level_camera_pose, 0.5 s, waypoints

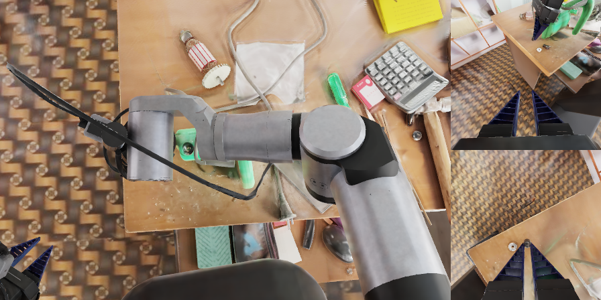R -171 965 168, -29 95 12, 37 0 93, 14. L -338 919 -20, 41 64 65, 85 0 -53, 28. Camera 1012, 0 99 17, 100 0 0
R457741292471595512537500593014 L415730245541564565585500447028

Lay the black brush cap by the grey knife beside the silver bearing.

R457747292471595511535499594000 L415730245541564565585500447029
